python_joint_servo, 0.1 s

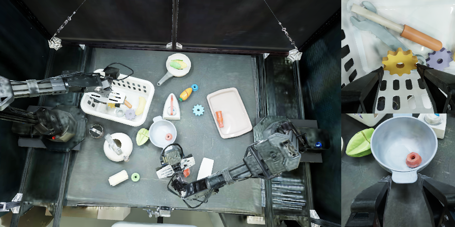R joints 30 34 3 -58 73 126, -74 -2 51, 73 34 -59, 41 -91 -1, 39. L joints 28 -10 47 1 53 -53, 111 256 60, 1 0 -100, -19 -98 0, 51. Camera -164 -11 962, 26 1 -97, 5 -100 0
right.servo_j([0.518, 0.593, 0.052, -1.007, 1.268, 2.194])
right.gripper.move(0.039)
left.servo_j([0.490, -0.179, 0.815, 0.019, 0.923, -0.918])
left.gripper.move(0.051)

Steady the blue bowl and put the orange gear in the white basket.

right.gripper.move(0.032)
left.servo_j([0.502, -0.141, 0.835, 0.014, 0.885, -0.904])
left.gripper.move(0.040)
